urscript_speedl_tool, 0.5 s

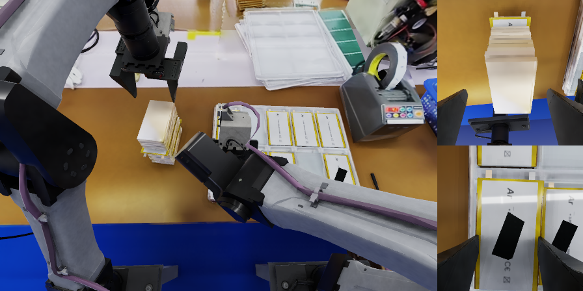R 28 489 198, 4 72 69, 100 -1 -5, 59. L -142 370 327, 2 99 12, 99 0 -14, 87. Camera 551, 0 89 46, 100 0 0

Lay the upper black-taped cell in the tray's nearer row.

speedl(in_tool([0.002, -0.002, 0.000, 0.01, 0.00, 0.00]), a=5) # right
rq_move(122) # right
speedl(in_tool([0.000, 0.001, -0.001, 0.00, 0.00, 0.00]), a=5) # left
rq_move(0) # left
